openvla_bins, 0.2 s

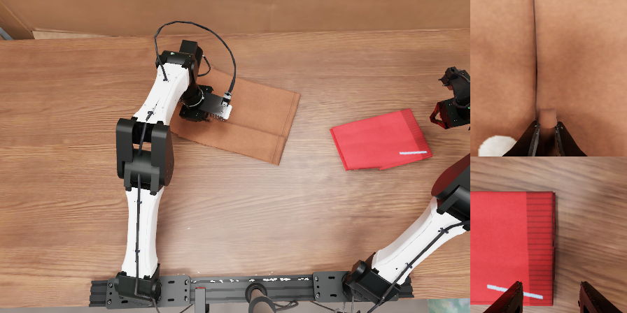R 532 -103 870, -7 9 99, 97 -24 9, 36. L -82 -115 976, 26 38 89, -31 90 -30, 12. Camera 906, 0 -33 -94

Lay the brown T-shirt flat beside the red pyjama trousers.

128 128 128 128 128 128 102 129 126 105 153 134 123 0
